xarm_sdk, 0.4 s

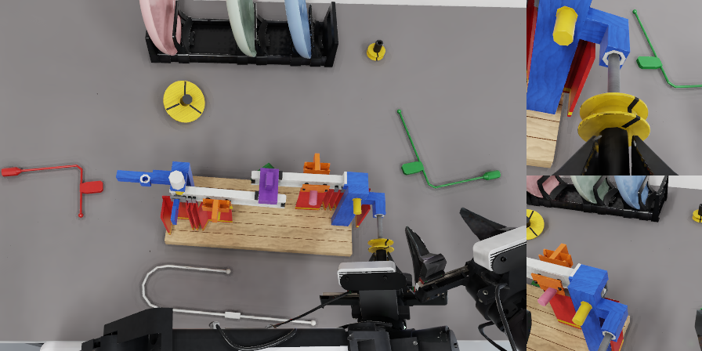R 196 -248 271, 85 35 -40, 34 -94 -10, 85. L 183 -203 146, 85 -22 -48, -5 -94 34, 16. Camera -5 9 853, 42 -4 -91, 0 -100 4
right.set_servo_cartesian([196.2, -247.7, 270.6, -166.0, -65.8, 6.9])
right.set_gripper_position(844)
left.set_servo_cartesian([183.4, -202.9, 145.7, 145.2, -53.9, 26.2])
left.set_gripper_position(154)

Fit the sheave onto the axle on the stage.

right.set_servo_cartesian([196.2, -247.5, 270.5, -166.0, -65.8, 7.0])
right.set_gripper_position(846)
left.set_servo_cartesian([189.9, -203.5, 146.9, 144.7, -53.8, 26.7])
left.set_gripper_position(0)
